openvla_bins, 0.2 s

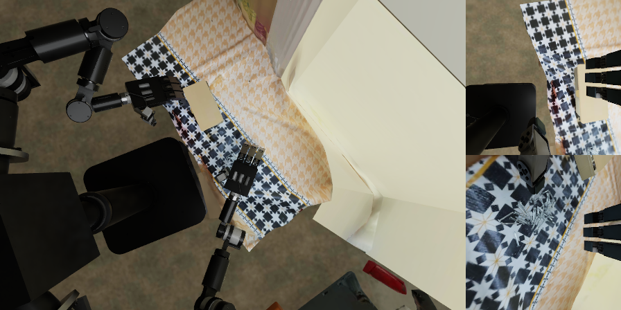R 20 42 1138, 2 0 100, -86 50 1, 114, tips -112 -42 144, -160 -171 130, -135 -194 129, -108 -212 122. L -304 -178 1047, -31 26 91, 43 -82 38, 114, tips -113 42 144, -161 173 125, -135 195 125, -108 213 118. Camera 1200, 0 -4 -100

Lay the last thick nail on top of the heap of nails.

120 124 125 123 121 122 255 128 128 128 128 128 128 128 128 128 128 128 128 128 128 128 128 128 128 255 128 128 128 128 128 128 128 128 128 128 128 128
